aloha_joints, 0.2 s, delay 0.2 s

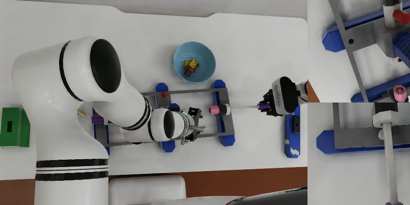R joints 46 71 22 61 102 -50 -258, 330 -331 80, 0 8 -100, 100 6 1, 22. L joints -91 -90 12 -100 2 17 -77, 261 -59 158, 12 -55 -83, 95 -17 25, 39. Camera 153 197 892, 23 -17 -96, -5 -98 17
[-1.586, -1.569, 0.217, -1.746, 0.035, 0.294, -1.338, 0.68, 0.799, 1.231, 0.382, 1.067, 1.777, -0.872, -4.499, 0.38]

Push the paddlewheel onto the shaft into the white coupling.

[-1.607, -1.511, 0.301, -1.961, 0.110, 0.495, -1.249, 0.69, 0.799, 1.231, 0.382, 1.067, 1.777, -0.872, -4.499, 0.00]
